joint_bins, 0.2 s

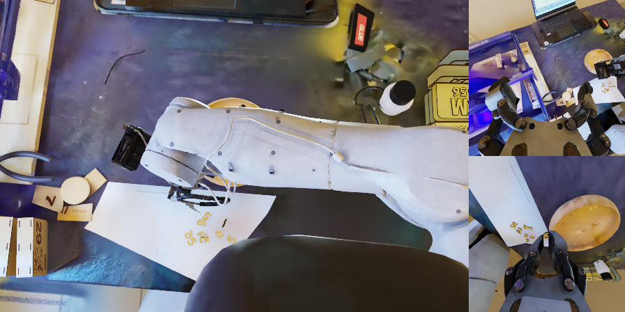R joints 3 -98 -18 -76 3 14 75, 314 116 87, -1 1 -100, 95 -31 -2, 9. L joints 104 -52 -145 -122 11 -32 -77, 358 440 311, 77 -32 -56, -40 -92 -2, 120. Camera 176 38 991, 19 2 -98, 8 -100 0

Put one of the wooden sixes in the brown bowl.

134 135 121 149 133 98 124 0 128 128 128 128 128 128 128 255
